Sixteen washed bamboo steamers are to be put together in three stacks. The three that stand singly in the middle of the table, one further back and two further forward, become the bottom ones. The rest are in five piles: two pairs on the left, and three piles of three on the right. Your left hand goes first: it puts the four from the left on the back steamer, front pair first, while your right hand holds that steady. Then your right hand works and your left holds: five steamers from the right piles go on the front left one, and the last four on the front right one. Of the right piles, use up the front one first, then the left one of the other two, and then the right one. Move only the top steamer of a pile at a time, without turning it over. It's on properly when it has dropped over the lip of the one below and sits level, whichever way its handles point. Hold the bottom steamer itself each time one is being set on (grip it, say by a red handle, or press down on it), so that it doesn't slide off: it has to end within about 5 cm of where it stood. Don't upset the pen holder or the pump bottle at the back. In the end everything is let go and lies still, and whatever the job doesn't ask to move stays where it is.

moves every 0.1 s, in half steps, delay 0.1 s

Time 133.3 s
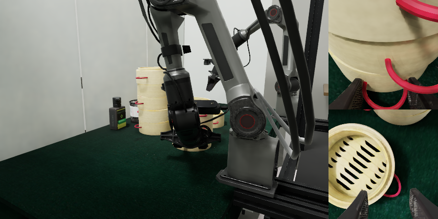C512 R560538556462592513535501594041 L523561424513556582599499485043

R501498504 L499504498
L500504497
L500504497
L500504497
R495510504 L499504498
R489520506 L500504497
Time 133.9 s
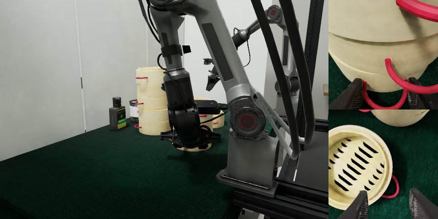C512 R560538557462592513535501594041 L523561424513556582599499485043

R478544511 L500504497
R468562514 L500504497
R474548509 L498504497
R473550508 L498504497
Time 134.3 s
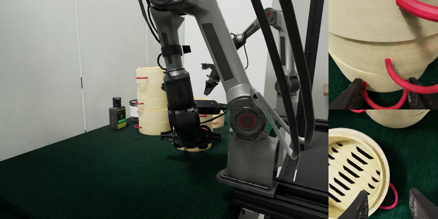C512 R557547559463592513537502593041 L523561424513556582599499485043

R469556508 L499504498
R469560508 L500504497
R472554506 L500504497
R480536503 L500504497
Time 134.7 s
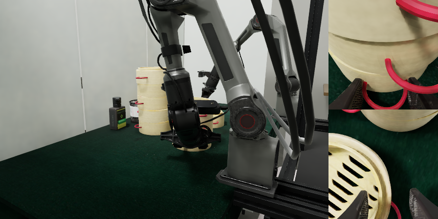C512 R554555561463592513537502593041 L523561424513556582599499485043

R483522500 L500504497
R489510498 L500504497
R490502497 L500504497
R495500496501496502460 L499504498
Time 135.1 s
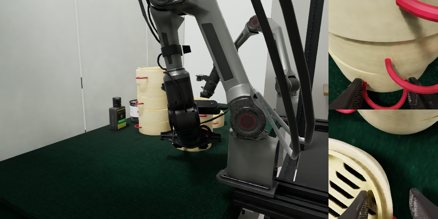C512 R552559562462592513537501593041 L523561424513556582599499485043

R494498495501496502460 L498504497
R496500495500498500474 L499504498
R498500494500498500486 L500504497
R498500494500500500487 L500504497
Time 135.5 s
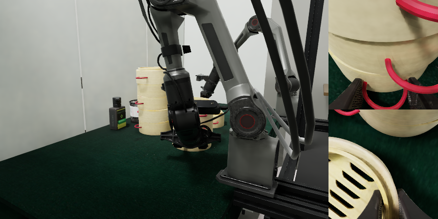C512 R552559562462591513536501593015 L523561424513556582599499485043

R498500494500498500487 L500504497
R501494494 L499504498
R502490493 L499504498
R507474490 L500504497
R509458486 L500504497
R507438472 L500504497
R505428464 L500504497
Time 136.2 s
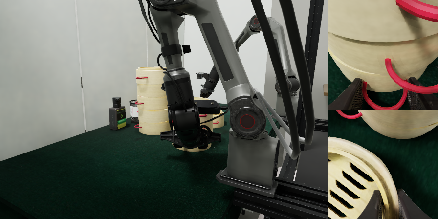C512 R552555561461591514535501593015 L523561424513556582599499485043

R496424441497494500490 L500504497
R484424419496490501490 L499504498
R479434408497486500490 L498504497
R482446406496486498490 L500504497
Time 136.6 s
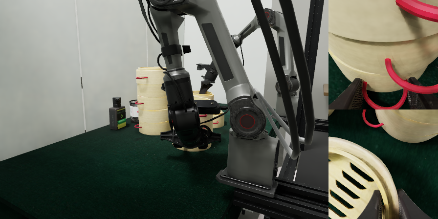C512 R550543554459590513533501594015 L523561424513556582599499485043

R486456408498486497490 L500504497
R496470435498490497490 L500504497
R496472435500488497490 L499504498
R494470429500486497490 L499504498
